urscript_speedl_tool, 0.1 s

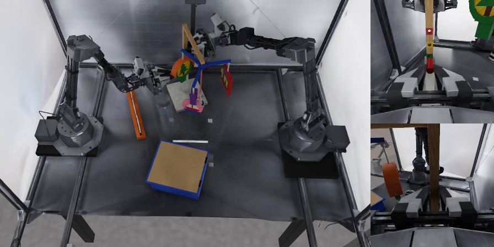R 5 935 1020, -95 1 -31, -31 0 95, 16. L -56 1068 1000, 95 1 31, 31 0 -95, 13. Camera 1206, 0 82 57, 100 0 0

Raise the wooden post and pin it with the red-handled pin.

speedl(in_tool([0.000, 0.000, 0.000, 0.00, 0.00, 0.00]), a=5) # right
rq_move(255) # right
speedl(in_tool([-0.002, -0.004, 0.020, 0.00, 0.00, 0.00]), a=5) # left
rq_move(222) # left
